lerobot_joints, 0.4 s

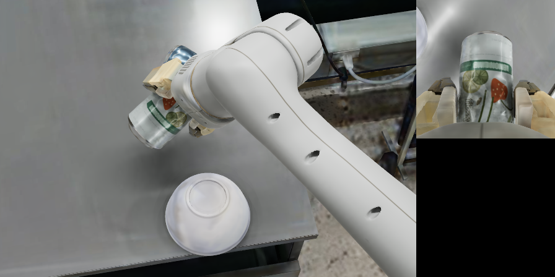R joints 0 24 44 52 -15 77 -103, 675 3 133, 37 37 -85, 56 63 53, 81. Camera 171 22 938, 48 -6 -87, -13 -99 0
{"j1.pos": 0.0, "j2.pos": 24.5, "j3.pos": 44.4, "j4.pos": 51.7, "j5.pos": -15.3, "j6.pos": 76.7, "j7.pos": -102.7, "grip.pos": 48}

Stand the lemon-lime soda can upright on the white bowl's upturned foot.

{"j1.pos": -8.9, "j2.pos": 16.2, "j3.pos": 51.0, "j4.pos": 64.5, "j5.pos": -18.8, "j6.pos": 65.1, "j7.pos": -122.3, "grip.pos": 44}
